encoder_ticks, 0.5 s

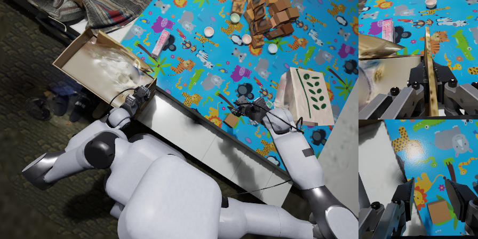R joints 59 34 -102 107 70 -38 -29, 469 -150 378, 19 34 -92, 93 -35 6, 41. L joints 117 -59 -39 -136 -32 19 -16, 338 290 282, 83 1 -55, -1 -100 -3, 7. Camera 125 89 1253, 14 -5 -99, 54 -84 11
2716,2440,884,3270,2844,1616,1713,41,3378,1373,1605,504,1686,2266,1871,7

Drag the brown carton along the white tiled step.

2770,2620,817,3185,2761,1726,1520,40,3297,1325,1778,477,1779,2301,1780,0
